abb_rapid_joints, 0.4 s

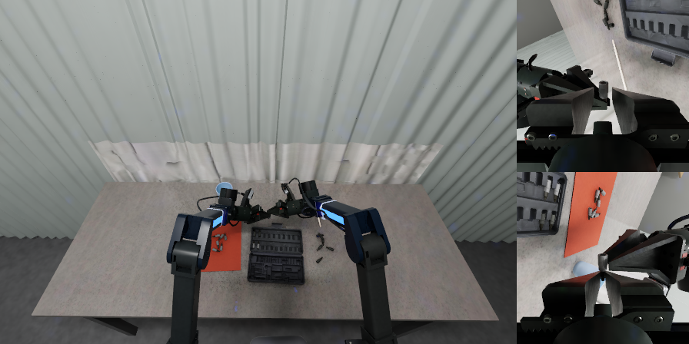R joints 14 131 89 -11 -52 21, 472 1 183, 16 86 -49, -26 51 82, 6. L joints -11 127 81 -4 54 -19, 453 16 181, 17 -87 -46, 30 49 -82, 22. Camera -56 67 1016, 67 -2 -74, -3 -100 0
T_ROB_R: MoveAbsJ [13.9,131.3,89.4,-10.7,-52.0,21.4], vmax, fine, tool0;
T_ROB_R: g_MoveTo 6.4;
T_ROB_L: MoveAbsJ [-10.8,126.8,80.6,-4.5,54.5,-19.4], vmax, fine, tool0;
T_ROB_L: g_MoveTo 21.7;

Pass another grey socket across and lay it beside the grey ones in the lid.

T_ROB_R: MoveAbsJ [19.2,131.4,92.3,-23.9,-33.3,21.8], vmax, fine, tool0;
T_ROB_R: g_MoveTo 0.0;
T_ROB_L: MoveAbsJ [-2.3,123.5,82.2,-20.6,58.7,-5.9], vmax, fine, tool0;
T_ROB_L: g_MoveTo 21.8;
